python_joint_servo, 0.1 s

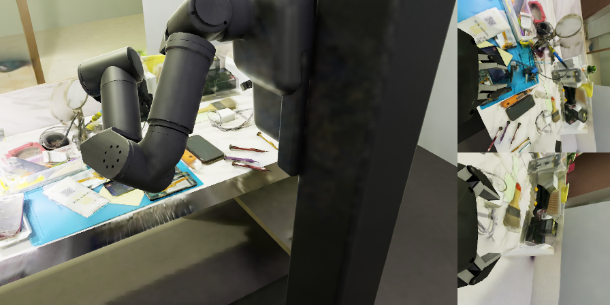R joints 11 -8 1 -123 -5 53 6, 457 -219 109, 80 13 -59, 17 -99 0, 107. L joints 30 35 29 -152 71 83 20, 274 265 176, 52 -21 -83, -32 -95 4, 35. Camera -776 635 807, 71 -44 -55, -52 -85 0
right.servo_j([0.189, -0.148, 0.015, -2.153, -0.089, 0.928, 0.098])
right.gripper.move(0.107)
left.servo_j([0.531, 0.606, 0.511, -2.651, 1.245, 1.454, 0.347])
left.gripper.move(0.035)

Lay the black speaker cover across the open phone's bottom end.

left.servo_j([0.006, 0.956, -0.112, -2.159, 1.974, 1.217, 1.094])
